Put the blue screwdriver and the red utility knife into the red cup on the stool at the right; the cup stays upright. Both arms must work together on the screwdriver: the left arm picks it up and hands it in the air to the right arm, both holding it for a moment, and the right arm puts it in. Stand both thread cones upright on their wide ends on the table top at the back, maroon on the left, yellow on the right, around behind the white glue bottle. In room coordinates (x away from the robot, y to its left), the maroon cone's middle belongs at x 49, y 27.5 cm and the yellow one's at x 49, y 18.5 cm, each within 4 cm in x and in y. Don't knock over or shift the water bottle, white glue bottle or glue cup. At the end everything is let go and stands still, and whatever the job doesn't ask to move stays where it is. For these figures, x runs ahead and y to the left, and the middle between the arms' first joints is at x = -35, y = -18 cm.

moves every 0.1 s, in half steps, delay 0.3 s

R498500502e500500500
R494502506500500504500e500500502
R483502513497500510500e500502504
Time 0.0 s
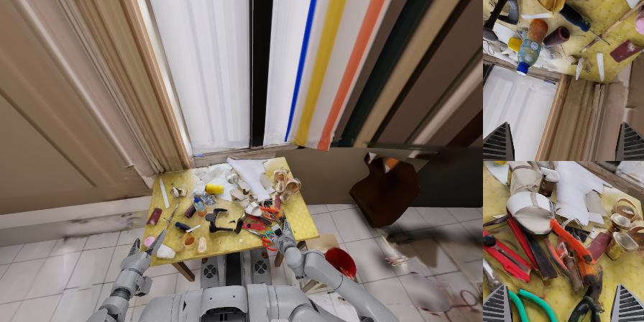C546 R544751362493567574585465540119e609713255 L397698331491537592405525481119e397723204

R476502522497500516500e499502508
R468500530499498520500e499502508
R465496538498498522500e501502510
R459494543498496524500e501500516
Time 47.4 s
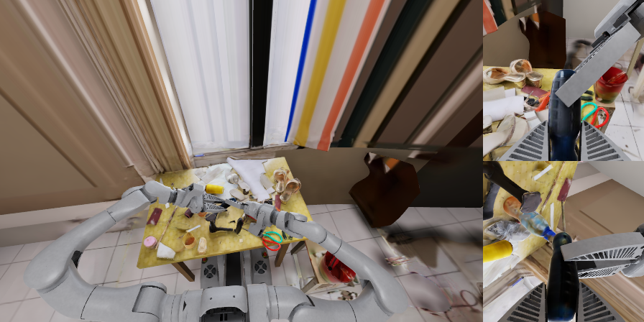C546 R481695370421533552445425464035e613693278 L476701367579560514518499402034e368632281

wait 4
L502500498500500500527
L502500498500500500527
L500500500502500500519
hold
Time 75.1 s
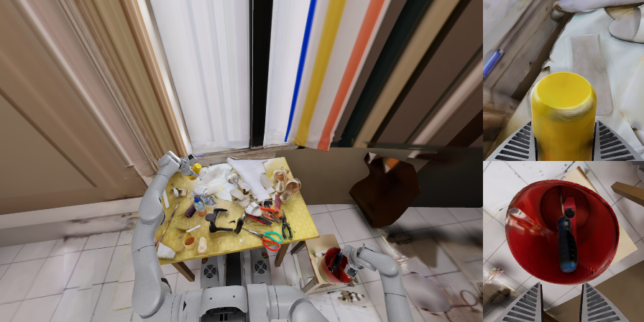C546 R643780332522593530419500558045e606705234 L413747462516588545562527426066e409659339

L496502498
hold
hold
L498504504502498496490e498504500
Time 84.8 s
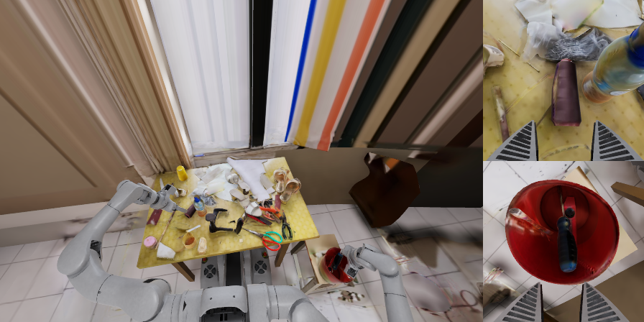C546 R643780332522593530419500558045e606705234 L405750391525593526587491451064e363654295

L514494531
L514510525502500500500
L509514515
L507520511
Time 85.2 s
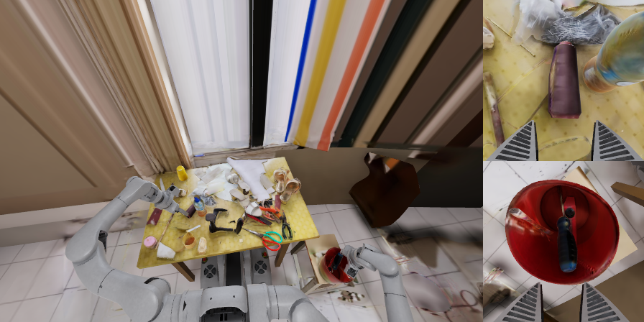C546 R643780332522593530419500558045e606705234 L405756389521596518587490452064e367650302

L509526513e509486509
L509520511e512480507
L514496527508502499500
L513510521506500498500
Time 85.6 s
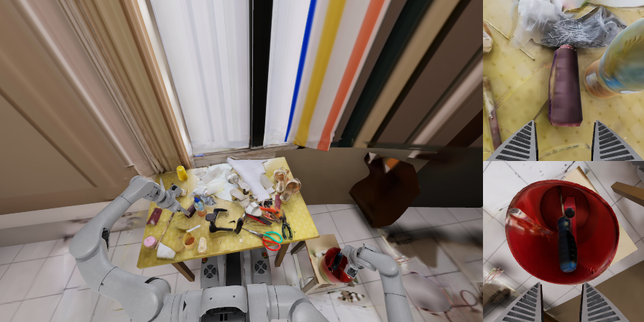C546 R643780332522593530419500558045e606705234 L406761390520597516588490453064e369650305

L509516513
L509520509
L509526511e511494513
L509520511e513490511
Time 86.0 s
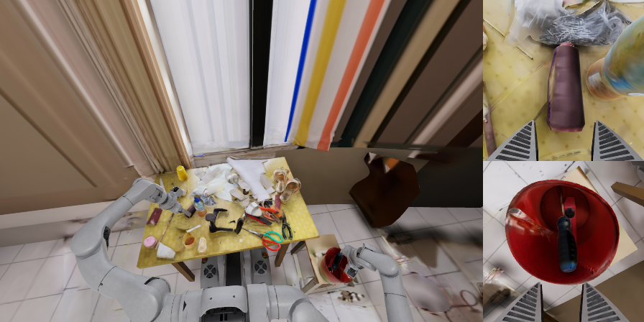C546 R643780332522593530419500558045e606705234 L407763391520596518588491453064e370648306

L514502523506502498500
L513516517
L509518511
L505516510
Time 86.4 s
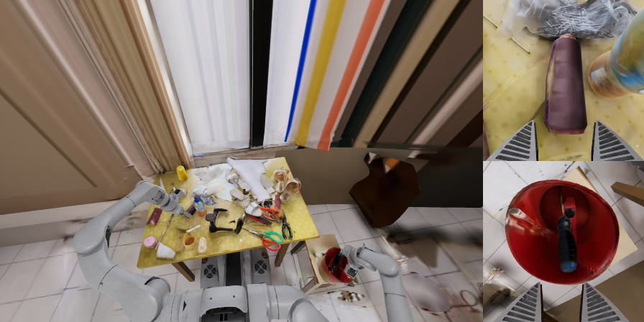C546 R643780332522593530419500558045e606705234 L407768391519597517588491453064e372648308

L505516512
L503516512
L503514510e507496509
L501508510e508492507
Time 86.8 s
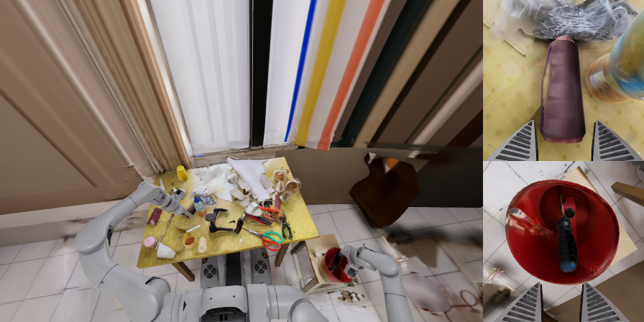C546 R643780332522593530419500558045e606705234 L409771392520596517587491452064e372649309

L507492519
L509494515502500496471
L507496511502500496471
L505498510502500498484
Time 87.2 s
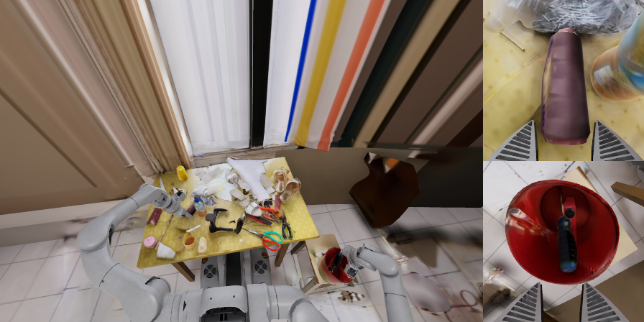C546 R643780332522593530419500558045e606705234 L408774392519597517587491452064e373649310

L503500510502500500484
L502500506502500500484
L496494498
L489486491
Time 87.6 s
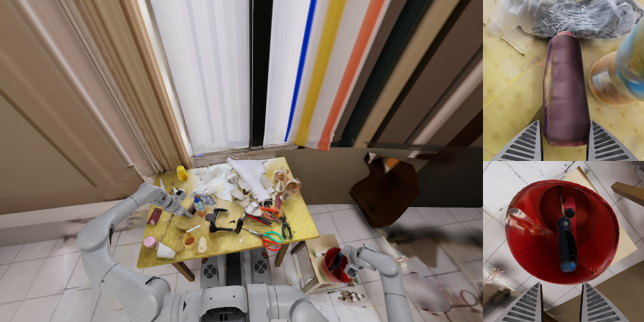C546 R643780332522593530419500558045e606705234 L409773393520596517587490452052e373648310

L481486485
L478494474
L478498470
L482498475
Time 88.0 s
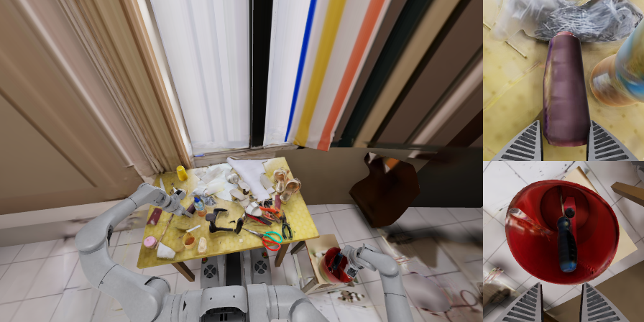C546 R643780332522593530419500558045e606705234 L408772393521596519587491452052e372648309

L482498473498498500490
L480498471
L476498470e490492475
L482498475e495488482
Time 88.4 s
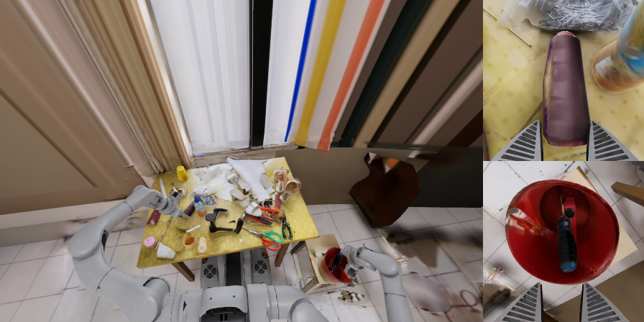C546 R643780332522593530419500558045e606705234 L405771389521596519587490452052e369649304

L487486489
L487490487502498500490
L484496477
L482500475
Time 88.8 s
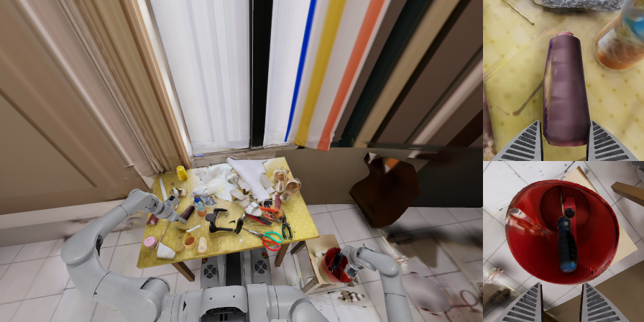C546 R643780332522593530419500558045e606705234 L401772383521596518588490453052e367648299

L480502475e495490480
L480502473e496488478
L486486497
L492494495
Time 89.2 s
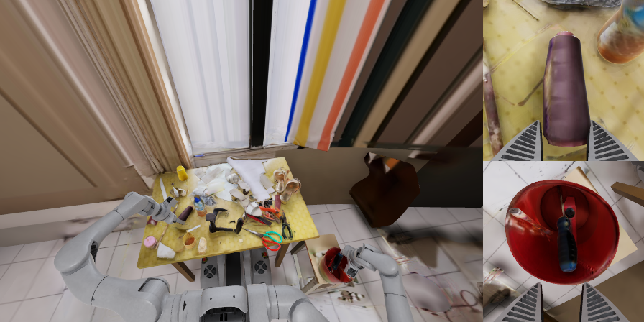C546 R643780332522593530419500558045e606705234 L398773379521596518588490454052e364650295

L493504489
L493504491500498502514e502490494
L496500494500498502508e506486498
L499488510504500500505
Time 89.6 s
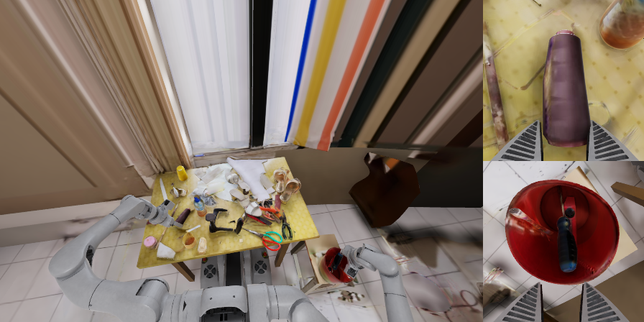C546 R643780332522593530419500558045e606705234 L396772376521596519588490454052e363649291

L502494506
hold
hold
L502498506487502509500
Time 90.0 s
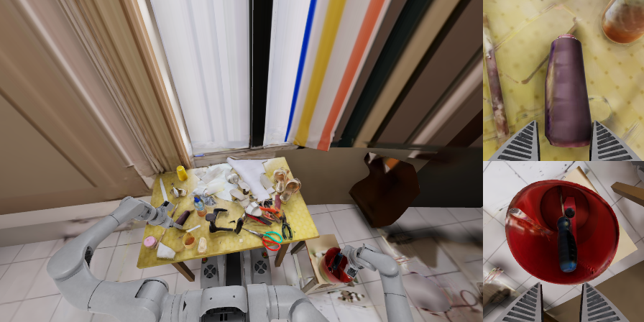C546 R643780332522593530419500558045e606705234 L395773375520596519589490455060e364647292

L503498508475502516500
L496510502466504524500
L493514491462504525500
L497512492462504523500
L499512492464502522500e645506612
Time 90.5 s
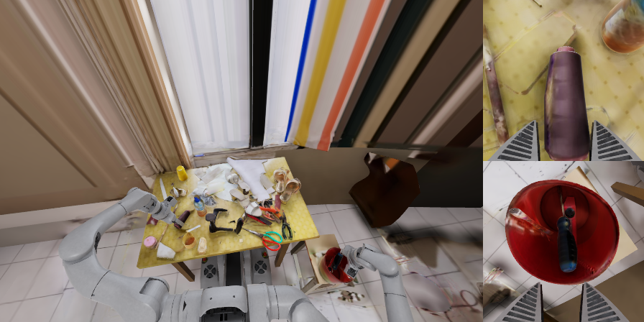C546 R643780332522593530419500558045e606705234 L397771378516598513589491455060e370642301

L498512494466502524500e657526603
L506504504468504524500
L502508500468504524500
L504512496469500520500
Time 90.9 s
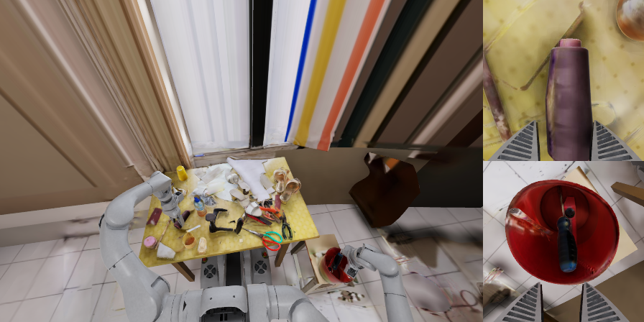C546 R643780332522593530419500558045e606705234 L396773379500599486589494456060e398641327

L508510497479500513500
L510508497489500507500e559556514
L506506496496500504473
L508502503500502500473
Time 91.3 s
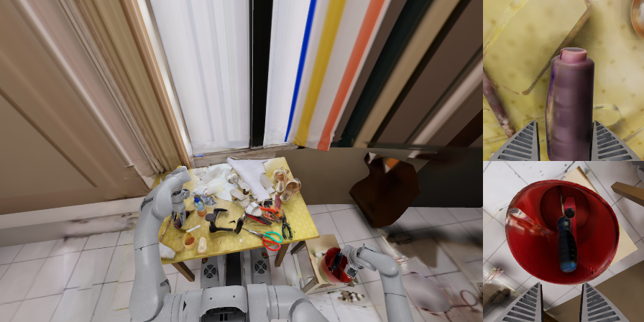C546 R643780332522593530419500558045e606705234 L396773380487594469589497455060e423653340

L504502500500500500482
L502502498500500500483
L502502498500498500483
L502490498
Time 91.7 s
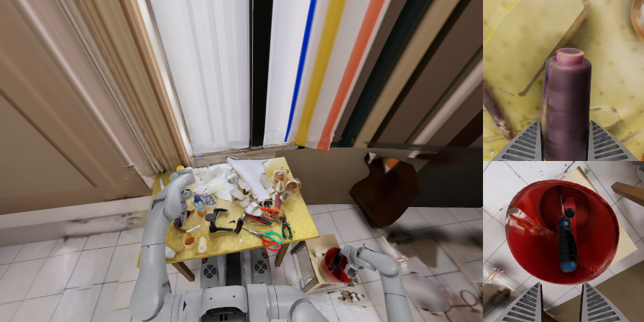C546 R643780332522593530419500558045e606705234 L397773380483592464589498454051e431660342

L502478498
L500468498
L496466500
L496466500
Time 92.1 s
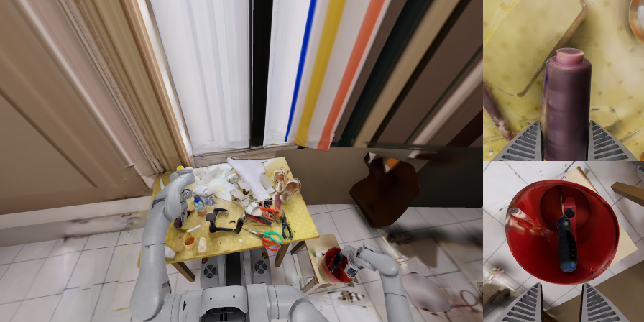C546 R643780332522593530419500558045e606705234 L397773380484592464589498455051e431659341

L496466500
L496470500
L496482502
L496492502
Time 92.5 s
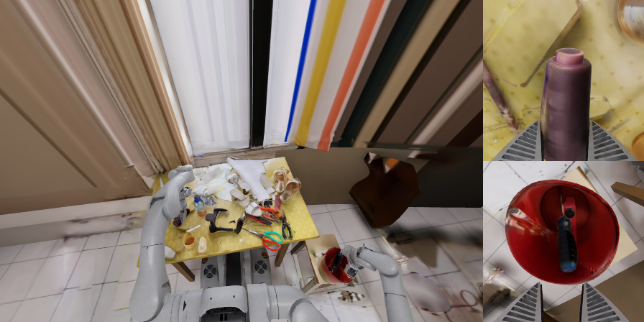C546 R643780332522593530419500558045e606705234 L398767380484592464589498455051e431656341

L496496500
L496498500
hold
hold
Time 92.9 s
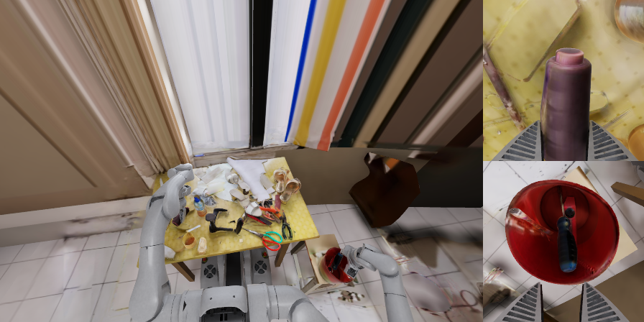C546 R643780332522593530419500558045e606705234 L398764380484592464589498455051e432654340

hold
L490496505502500498490e492498499
L467492516509498493490e470484496
L440486532517496487490e439468488
L414480550527494482490e409454478
L403478564538490475490e386446462
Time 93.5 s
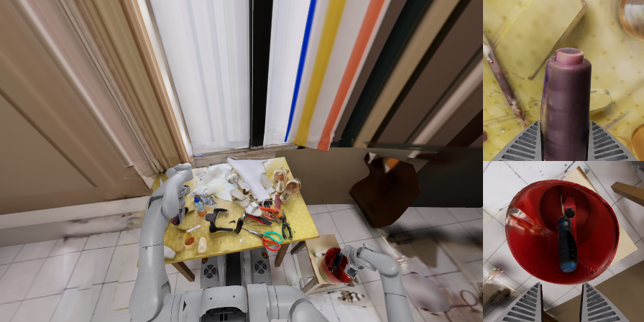C546 R643780332522593530419500558045e606705234 L395763380485593466589498455051e429653339

L401472575550486471490e373444445
L404466586558482470490e371448427
L411454596564478472490e373462417
L417446597564474472490e382478412
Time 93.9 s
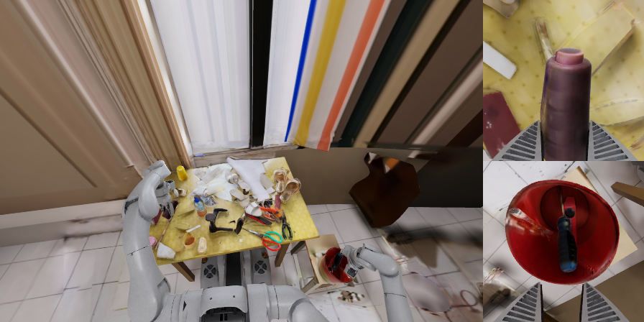C546 R643780332522593530419500558045e606705234 L378760391499599486591495459051e411645334

L424440589560472474490e398494413
L431442575554472478490e417504422
L446452556541478483490e440506440
L469464536525486490490e465506461
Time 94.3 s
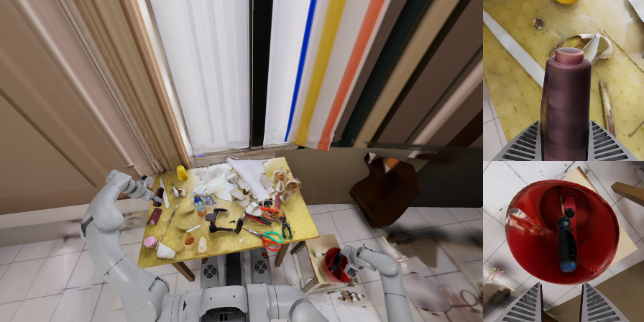C546 R643780332522593530419500558045e606705234 L359752410516594530596493472051e388638319

L489484515510494495490e485502483
L502494506
L504496504
L504496504
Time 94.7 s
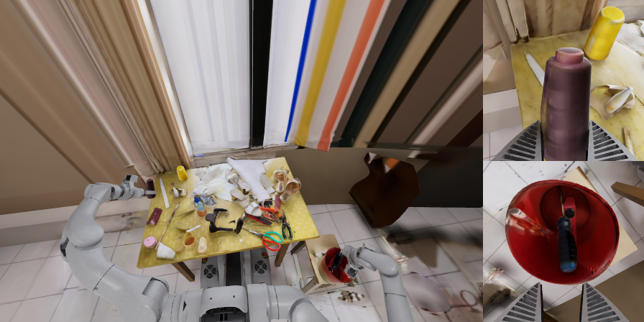C546 R643780332522593530419500558045e606705234 L349744419518583554598490483051e377639308

L504496504
L504498502
hold
hold
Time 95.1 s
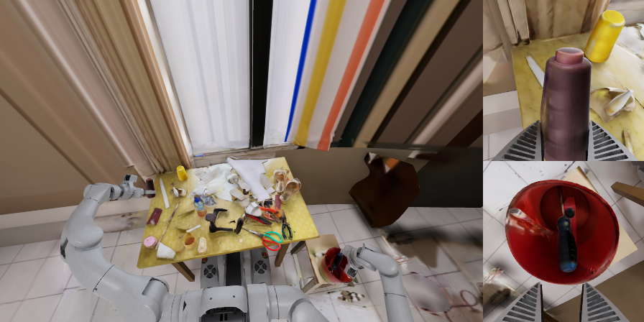C546 R643780332522593530419500558045e606705234 L349744420518582554598489483051e376639308

L503502512504500500490e498504502
L507510543510502505490e501516512
L514522581518504507490e504532530
L521536608525502510490e505550542
L526544624529500510490e507564549
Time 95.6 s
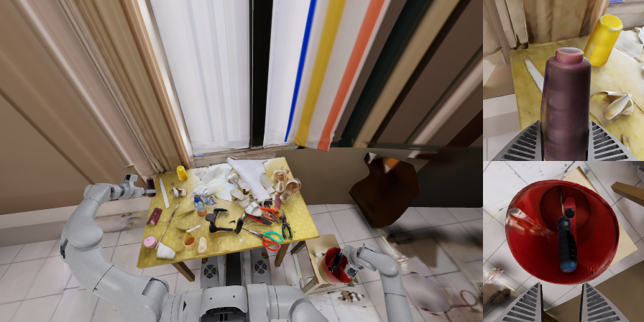C546 R643780332522593530419500558045e606705234 L351743423519580557598490482051e376640308

L531544628534496506490e507578551
L520550618536490504490e507590549
L509548601536484500490e507596541
L495544578534480496490e506596532
